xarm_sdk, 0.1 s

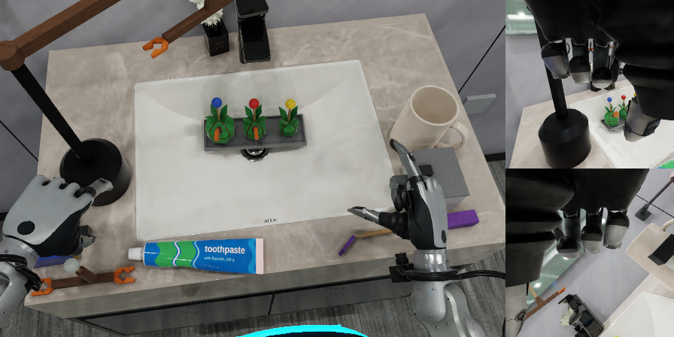R 307 -155 139, 72 65 -23, -63 49 -60, 80, tips -22 -44 146, -20 -149 141, 6 -80 107, 19 -83 99, 33 -86 91. L 287 217 143, 33 -22 -92, 85 -34 39, 57, tips -10 57 148, -13 130 145, 7 78 106, 19 80 98, 33 85 91. Camera 76 30 669, 44 -4 -90, -8 -100 0
right.set_servo_cartesian([307.4, -155.1, 138.9, -111.1, 50.0, -64.5])
right.set_gripper_position(827)
right.move_thumb(-22.2, -43.8, 146.2)
right.move_index(-19.5, -149.1, 141.1)
right.move_middle(5.9, -80.4, 106.7)
right.move_ring(19.4, -83.0, 98.6)
right.move_little(33.2, -86.4, 91.3)
left.set_servo_cartesian([287.3, 216.7, 142.8, 157.0, 4.3, 66.4])
left.set_gripper_position(588)
left.move_thumb(-10.5, 56.6, 148.3)
left.move_index(-12.7, 130.5, 144.9)
left.move_middle(6.7, 77.7, 106.0)
left.move_ring(19.0, 80.1, 97.9)
left.move_little(32.9, 84.9, 90.7)

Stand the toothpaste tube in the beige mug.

right.set_servo_cartesian([288.5, -90.1, 109.5, -138.2, 44.2, -80.4])
right.set_gripper_position(743)
right.move_thumb(-20.7, -47.6, 147.6)
right.move_index(-18.4, -145.9, 142.7)
left.set_servo_cartesian([257.1, 243.5, 152.6, 170.5, 5.6, 73.1])
left.set_gripper_position(375)
left.move_thumb(-8.2, 64.6, 148.2)
left.move_index(-10.6, 123.5, 145.4)
